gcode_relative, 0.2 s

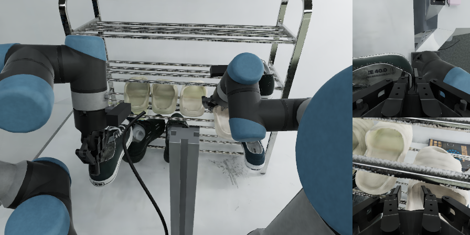R 446 -89 269, 64 13 -76, 19 -98 -1, 34. L 136 219 269, -26 2 -97, -97 1 26, 6. Camera -244 -20 693, 82 9 -57, 10 -99 0

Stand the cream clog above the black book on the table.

T1 G91 G1 X2.9 Y0.6 Z-3.3 A0.0 B0.0 C0.0 S34.1
T2 G91 G1 X0.0 Y0.0 Z0.0 A0.0 B0.0 C0.0 S0.1
